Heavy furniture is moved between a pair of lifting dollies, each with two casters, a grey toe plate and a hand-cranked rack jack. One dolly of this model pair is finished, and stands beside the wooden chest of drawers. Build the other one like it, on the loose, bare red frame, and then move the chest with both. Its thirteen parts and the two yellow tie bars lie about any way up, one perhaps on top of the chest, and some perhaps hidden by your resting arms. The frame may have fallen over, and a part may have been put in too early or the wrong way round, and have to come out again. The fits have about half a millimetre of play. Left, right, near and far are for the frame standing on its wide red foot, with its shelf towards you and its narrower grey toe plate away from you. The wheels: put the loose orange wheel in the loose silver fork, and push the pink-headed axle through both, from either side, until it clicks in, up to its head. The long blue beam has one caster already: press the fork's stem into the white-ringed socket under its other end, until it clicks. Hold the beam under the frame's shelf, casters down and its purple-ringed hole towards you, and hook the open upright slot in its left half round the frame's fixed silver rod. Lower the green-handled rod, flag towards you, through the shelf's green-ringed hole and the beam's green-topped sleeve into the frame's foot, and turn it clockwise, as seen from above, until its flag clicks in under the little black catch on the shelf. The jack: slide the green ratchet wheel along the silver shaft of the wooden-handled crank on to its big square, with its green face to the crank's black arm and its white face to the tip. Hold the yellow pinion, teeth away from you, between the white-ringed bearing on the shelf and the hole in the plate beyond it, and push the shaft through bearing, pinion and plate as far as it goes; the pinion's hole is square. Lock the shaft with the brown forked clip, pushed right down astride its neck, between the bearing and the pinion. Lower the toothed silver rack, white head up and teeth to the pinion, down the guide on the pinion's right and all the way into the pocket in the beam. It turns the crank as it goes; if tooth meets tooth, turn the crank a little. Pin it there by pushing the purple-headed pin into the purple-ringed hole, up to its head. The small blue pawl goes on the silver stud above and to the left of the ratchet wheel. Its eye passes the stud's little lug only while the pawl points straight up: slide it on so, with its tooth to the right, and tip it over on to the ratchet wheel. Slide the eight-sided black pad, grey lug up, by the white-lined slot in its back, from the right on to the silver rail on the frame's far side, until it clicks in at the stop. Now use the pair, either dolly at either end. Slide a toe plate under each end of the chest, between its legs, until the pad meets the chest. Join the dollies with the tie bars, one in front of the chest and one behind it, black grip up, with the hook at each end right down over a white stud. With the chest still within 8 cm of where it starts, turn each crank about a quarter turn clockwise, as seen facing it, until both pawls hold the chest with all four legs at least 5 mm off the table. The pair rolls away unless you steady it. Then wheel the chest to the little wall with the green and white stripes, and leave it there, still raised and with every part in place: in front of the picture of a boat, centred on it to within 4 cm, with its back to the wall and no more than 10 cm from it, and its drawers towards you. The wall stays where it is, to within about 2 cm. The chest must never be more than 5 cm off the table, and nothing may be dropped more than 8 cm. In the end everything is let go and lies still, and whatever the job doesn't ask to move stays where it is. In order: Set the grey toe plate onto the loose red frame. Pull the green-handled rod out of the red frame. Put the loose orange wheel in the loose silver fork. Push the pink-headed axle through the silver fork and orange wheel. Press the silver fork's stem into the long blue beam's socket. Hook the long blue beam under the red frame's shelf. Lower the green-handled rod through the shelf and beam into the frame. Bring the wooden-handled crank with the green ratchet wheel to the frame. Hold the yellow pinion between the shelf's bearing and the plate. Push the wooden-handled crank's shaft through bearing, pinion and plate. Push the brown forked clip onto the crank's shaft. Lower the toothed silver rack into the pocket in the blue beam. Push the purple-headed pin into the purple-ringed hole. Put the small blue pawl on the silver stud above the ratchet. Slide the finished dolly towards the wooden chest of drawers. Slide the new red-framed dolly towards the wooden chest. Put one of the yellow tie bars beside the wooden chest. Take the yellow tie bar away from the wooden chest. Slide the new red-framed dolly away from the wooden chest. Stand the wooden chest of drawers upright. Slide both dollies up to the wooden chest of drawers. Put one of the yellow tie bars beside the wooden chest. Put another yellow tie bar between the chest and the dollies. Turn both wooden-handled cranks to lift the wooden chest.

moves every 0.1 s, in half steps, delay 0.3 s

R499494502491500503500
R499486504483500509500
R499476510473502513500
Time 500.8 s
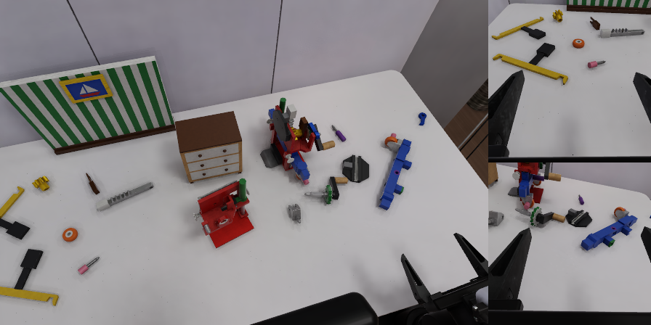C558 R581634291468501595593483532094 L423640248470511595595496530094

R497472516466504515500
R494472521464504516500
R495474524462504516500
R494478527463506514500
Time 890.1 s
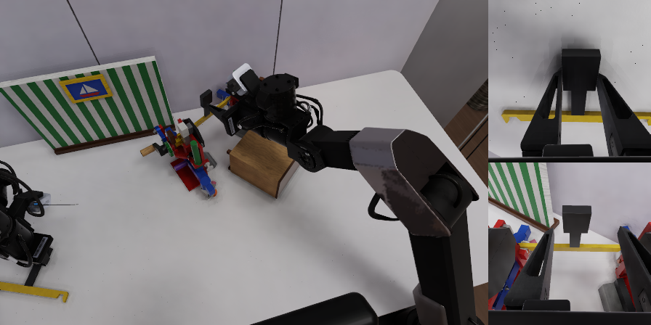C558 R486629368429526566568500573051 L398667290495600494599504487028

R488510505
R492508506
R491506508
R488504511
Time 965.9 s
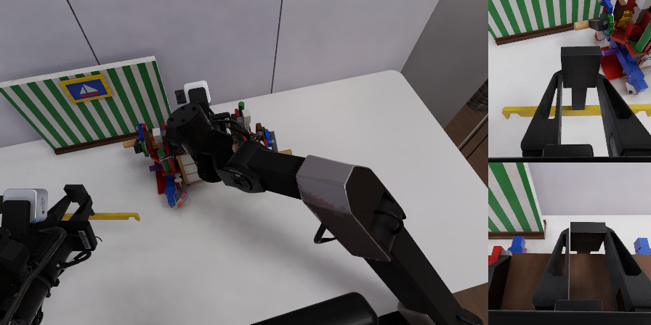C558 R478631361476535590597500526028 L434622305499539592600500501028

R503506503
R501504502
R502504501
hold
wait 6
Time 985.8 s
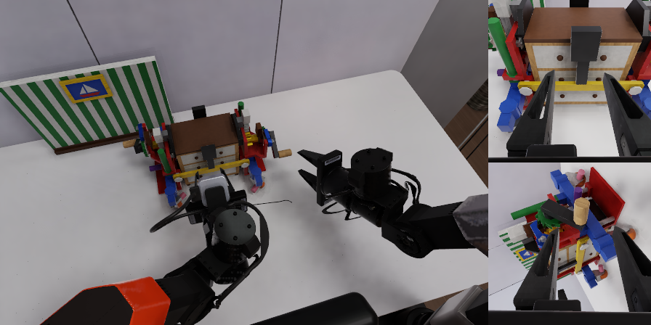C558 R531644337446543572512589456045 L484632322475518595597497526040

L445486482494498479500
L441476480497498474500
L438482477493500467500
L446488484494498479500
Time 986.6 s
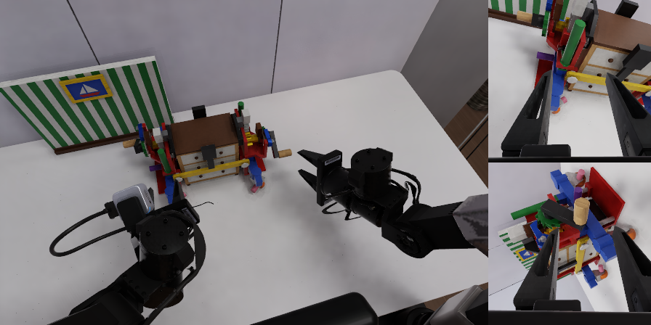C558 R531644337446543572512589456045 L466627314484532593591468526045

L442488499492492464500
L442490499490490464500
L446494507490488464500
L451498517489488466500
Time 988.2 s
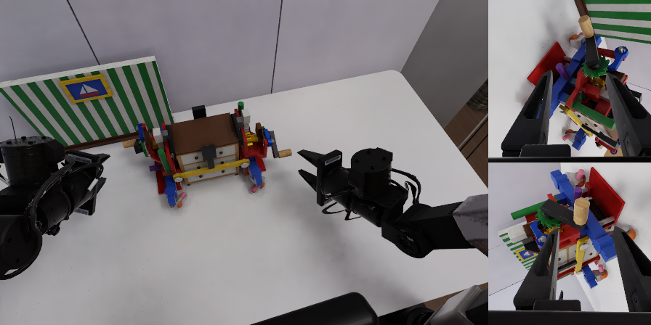C558 R531644337446543572512589456045 L436633328508567574515426565045

R485504508501498502500 L496528549488486471500
R488504507504498501500 L495526544488486476500
R488504505 L497522537489488480500
R489504501 L500520529495494490500
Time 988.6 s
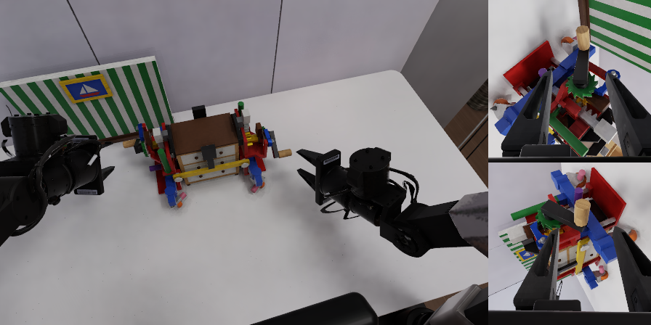C558 R530644338446542572511589456045 L436636337515570569491431572045

R491504502 L502518521
R493502502 L504516516
R493500502 L504510516
R493500502501498502500 L504510516
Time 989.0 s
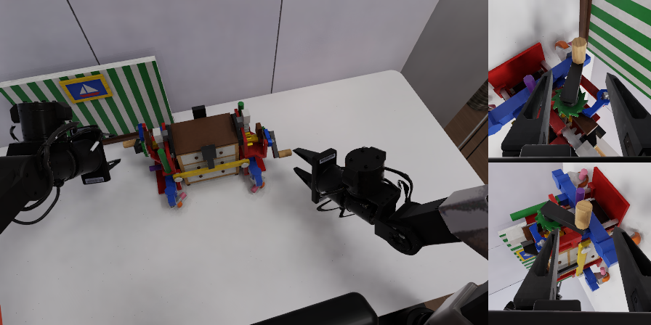C558 R529645339445542572511590457045 L435641342518573566482436575045

R493498502 L506510516
R494502500 L506510514501500498500
R496502499 L503506511
L500502506
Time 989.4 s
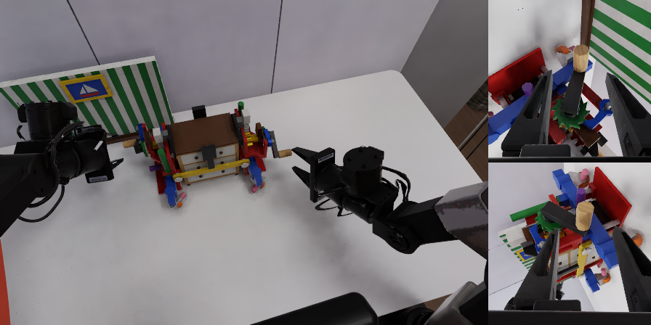C558 R528645339444540573510590458045 L436643344518573566482436575045

L501498504
L501496504
L501498504
hold
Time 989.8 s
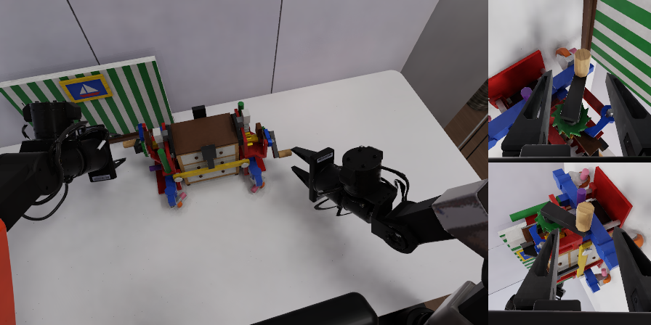C558 R528645340444540573510590458045 L436644345518573566481436575045

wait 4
R493506510500500500495 L505508512501500498495
R488510519500502500495 L509516519503500497495
R487514523 L508522521
R490514520 L508522517501502498500
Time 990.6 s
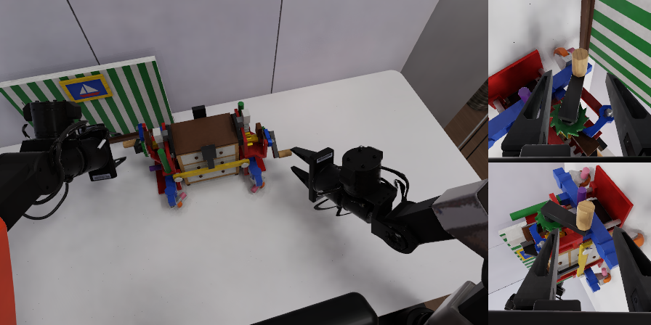C558 R527645340444540572510590458044 L436643346518572567481436574043

R496508513 L505514510
R499506512 L504512507
R496504513 L503510509
R494504515 L503512509
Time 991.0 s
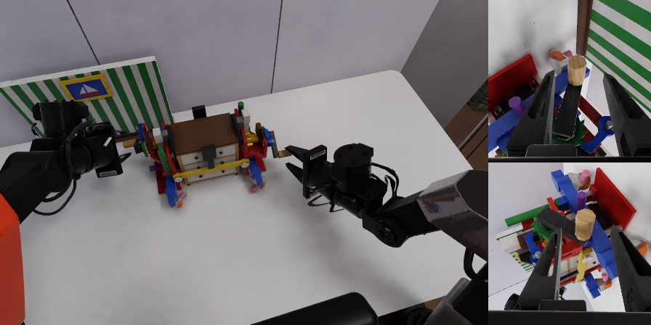C558 R525648343444541572511590458041 L438647350519571568480435573040

R494506515 L503514509
R494506515 L503512511
R497504512 L502508509
R502502507 L501506502
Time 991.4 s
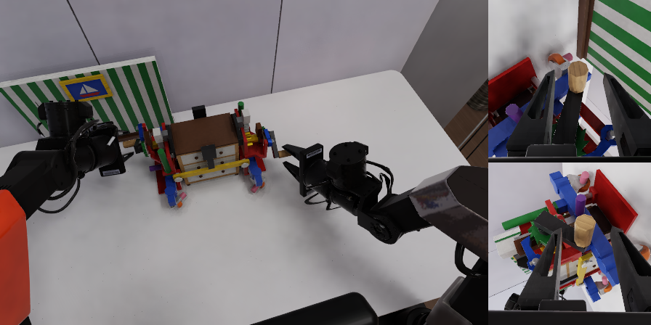C558 R523648344444541572511590458041 L438648351519571568480435573040

R503500505 L498502499
R503498503500500500472 L500500500500500500472
R503500503500502500472 L499500498500500500472
R505498506500502500483 L499500498500500500482
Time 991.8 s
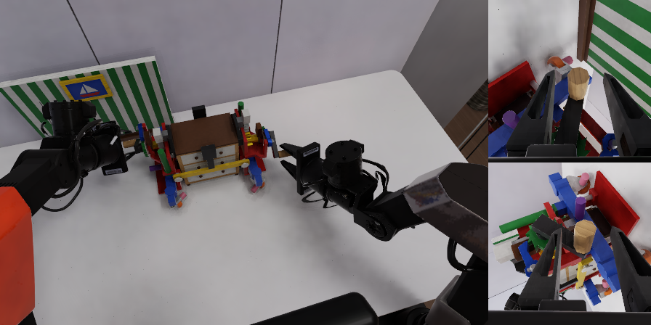C558 R522649345444541572511590458041 L438649353520570568480435573040

R505502504
R503502503
R503502503
R504502501498502499507 L500500500500500500507
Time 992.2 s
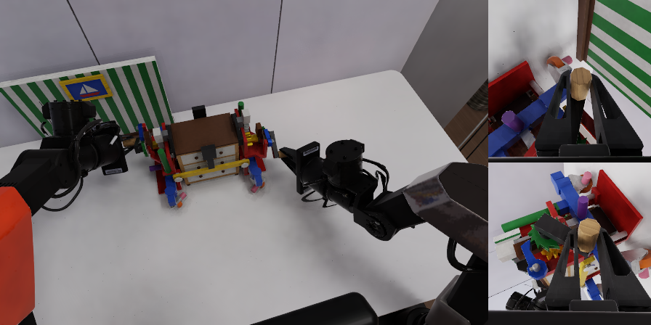C558 R522649345443540572510590458016 L438649353520570568480435573015

hold
hold
hold
hold
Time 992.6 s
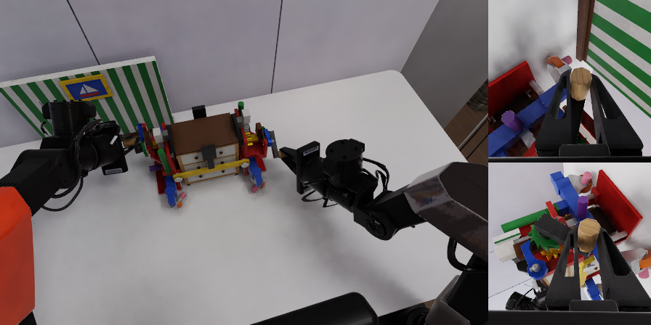C558 R522649345444540572511590458016 L438649353520570568480435573015

hold
R503488497506500502500 L497490503
R503478490512500501500 L493482508
R503470488513500504500 L495472509
R501466488515500505500 L498468508
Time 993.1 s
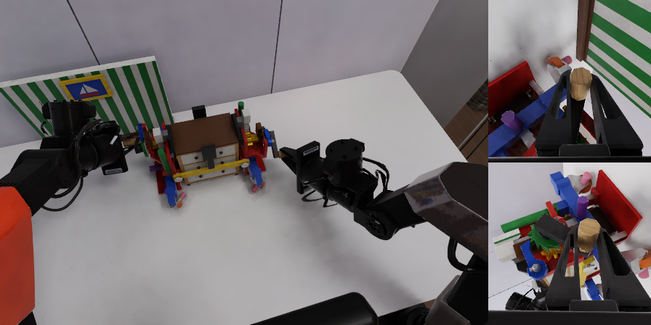C558 R522649345444540572510590458016 L438649353520571568480435573015

R498456493517500507500 L496466505
R497450497517500507500 L494462505
R493446502519500508500 L498454501
R491442503520498510500 L501448498
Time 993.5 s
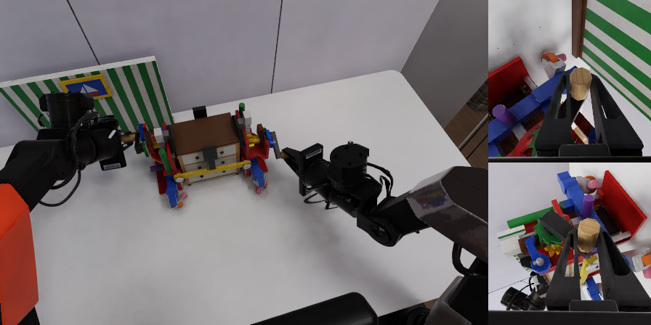C558 R524646344444535575510593464016 L439646353520572566480437575016

R491442508520498510500 L502448494
R493444508520498510500 L504450493
R490446512518498510490 L503454488504500499490
R490450514518498510490 L504456487
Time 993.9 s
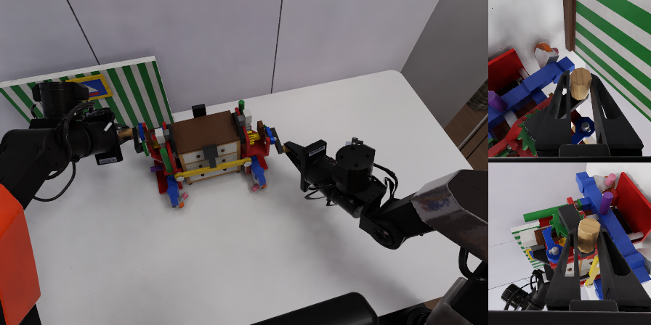C558 R524640345444528578508596472016 L438640353520572566480437575016

R490454514499498504490 L504458487519500506490
R490456512477498500490 L503458488535500510490
R492448512471498498490 L505458483543500511490
R492440514473498498490 L506458481541502508490
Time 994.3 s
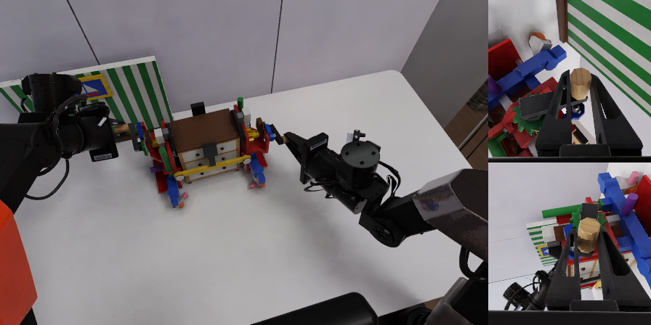C558 R523636347444525579508597475016 L438634352519570569480434572015

R489448516471498498490 L506462479541502508490
R489452517471500498490 L504462480543500511490
R488456519469500499490 L506462481543500511490
R487462523469500499490 L506462481543500509490
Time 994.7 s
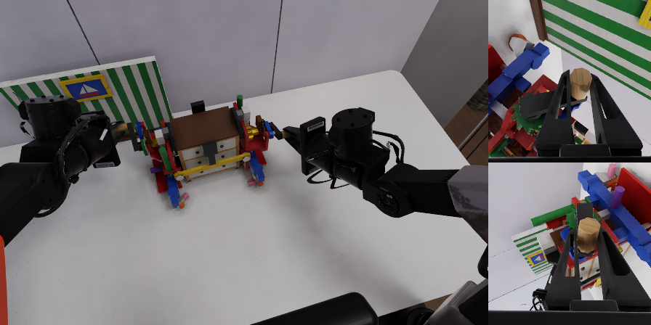C558 R523633349446549569515586451016 L439631350515552584485417553015

R486466525470500497490 L503466482543500509490
R484470525468500497490 L503474482543500511490
R484474526468500497490 L503476482543498511490
R483478528467500499490 L503478484541498508490
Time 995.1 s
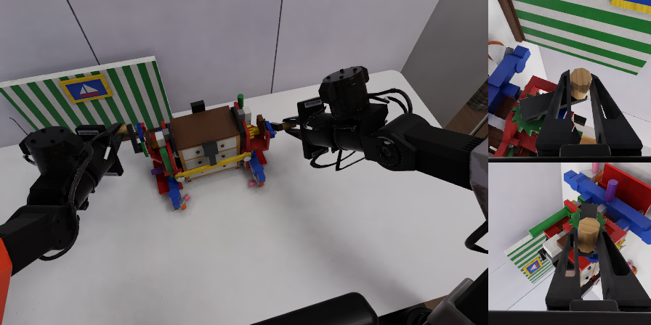C558 R523630351450568554520570431016 L440628347512529595491405530015

R485482523483502501490 L503484490526500504490
R488486519496502505490 L501488496512500501490
R491494503516502509490 L497492503491500495490
R492500493531500513490 L495496511478500491490
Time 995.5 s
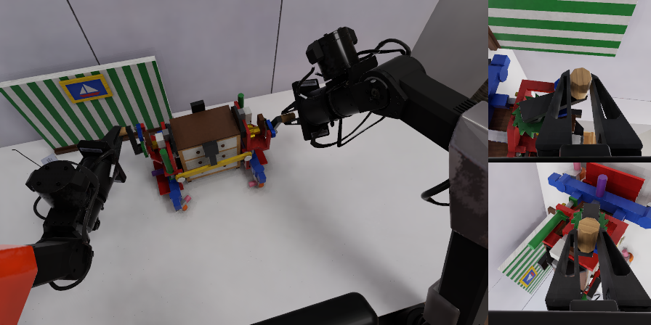C558 R522628353454580538524552418016 L441626344510507599497400507015

R496500480538500513490 L496494513469502491490
R499498475538498513490 L499496512467502490490
R499498475532498512490 L499498512469502491490
R497500474528498510490 L497498512473502492490
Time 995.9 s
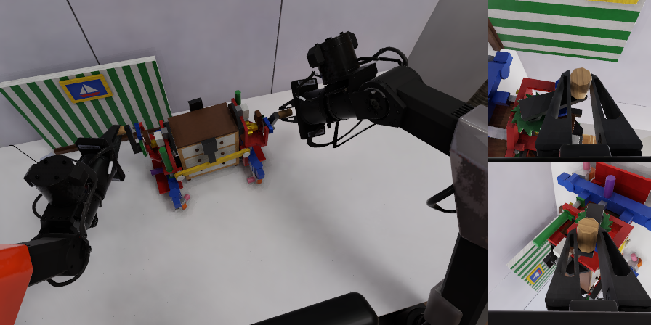C558 R521628355451570552519567428016 L440627346511519598493402520015

R498500479525496507490 L495500511476500495490
R497506476525496507490 L494502513476500495490
R497508476527496508490 L494504513475500493490
R496510478522496504490 L492502512479498494490
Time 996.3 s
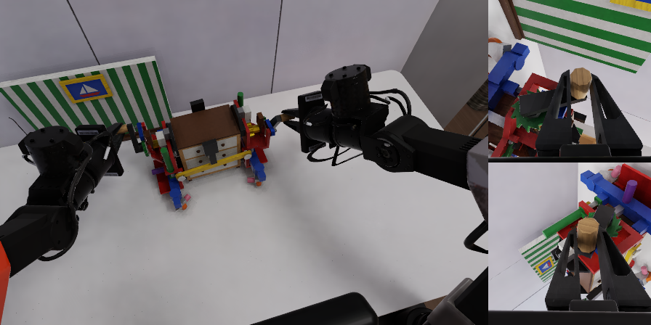C558 R522628353447554566513581444016 L440629347514539591488409541015

R493510481510496503490 L491498508490498497490
R491506487 L493496504
R491504489 L493494502
R491504489 L493494502
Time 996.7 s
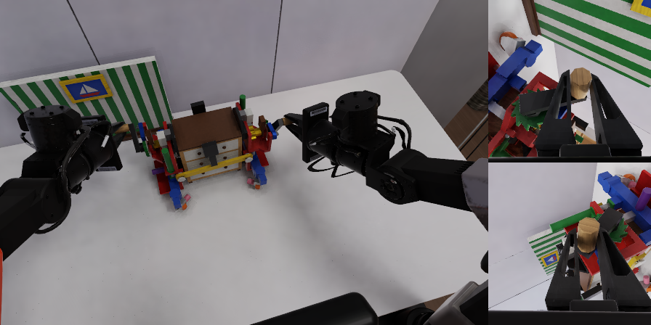C558 R523628351446541573510590457016 L441630349516551585485417553015

R491504489 L493494502
R491504489 L493494502
R492504491 L496494501
R493502494 L498494501
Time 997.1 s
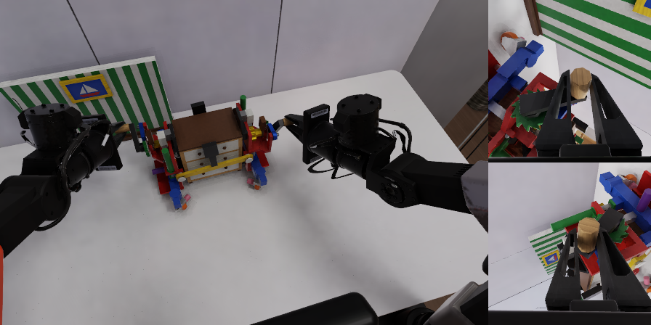C558 R523628351445541573509590457016 L440630349516551584485417553015

R495502496 L500494500
R495502496 L500496500
R497502497 L500496500
R497502497 L502496501
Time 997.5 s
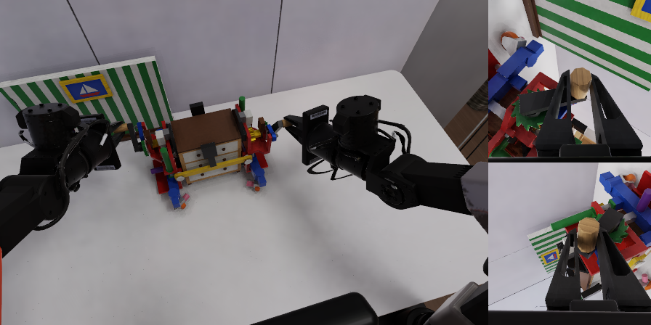C558 R522628350445541573510590457016 L440630349516551585485417553015

R497502497 L502496501
R497502497
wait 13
L503490497515502506490
L507478492530502511490
L506474485536500511490
L508472481536500511490
L509474484536502511490
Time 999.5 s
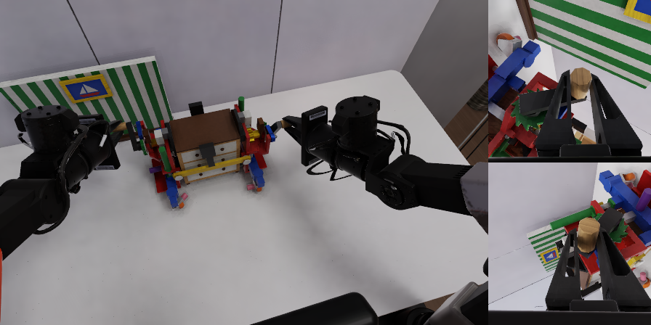C558 R522628350444541572510590457016 L439629349514544589489411545015

R503500503 L511476484536502511490
R503500503 L511478484536502511490
R503500503 L511480484539502509490
R503498503 L510482486537504509490
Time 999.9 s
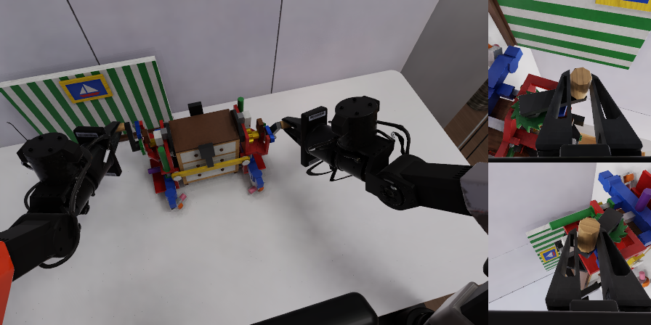C558 R522628350444541572510590457016 L440626346511523597496403524015

R503498503 L510484486535504508490
R503498503 L511486491525504505490
R503498503 L512486489527502506490
R501498502 L514480487526504510490
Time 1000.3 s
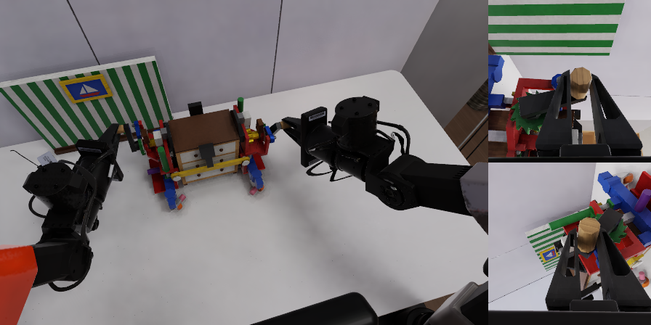C558 R522628349444541572510589456016 L440624344511501599504400501015

L513484491517504507490
L510486495508504502490
L509486497506504500490
L509486497506504500490
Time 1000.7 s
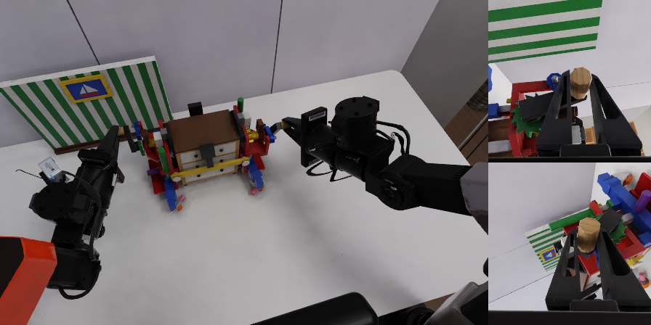C558 R522628350444541572510589456016 L441623343511490599509401489015

L509486497506502500490
L509486497506502502490
L509486497506502502490
L507486496506502500490
L507486498506502500490
L505488497
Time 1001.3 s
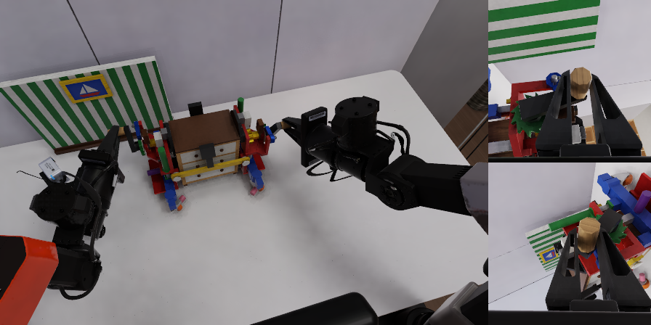C558 R522628350444541572510589456016 L441623343511489599509401488015

L505486497
L505488497
L505488497
L502488499
L502488499
L502488499
